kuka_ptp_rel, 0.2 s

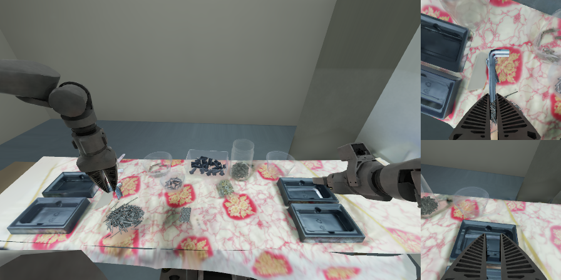R joints -125 -55 40 -143 97 -59 -46, 191 -369 111, 69 -5 -72, 2 -100 9, 27. L joints -46 64 152 -97 -166 43 54, 190 380 78, 1 3 -100, 34 -94 -3, 12. Base. Camera -233 26 557, 84 -1 -54, -1 -100 0

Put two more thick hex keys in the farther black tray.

R: PTP_REL {A1 -1.63, A2 -0.63, A3 0.45, A4 -3.79, A5 0.30, A6 1.55, A7 0.27}
R: GRIP(37.6)
L: PTP_REL {A1 -3.88, A2 -3.75, A3 2.55, A4 -2.19, A5 2.83, A6 3.65, A7 -3.75}
L: GRIP(6.9)
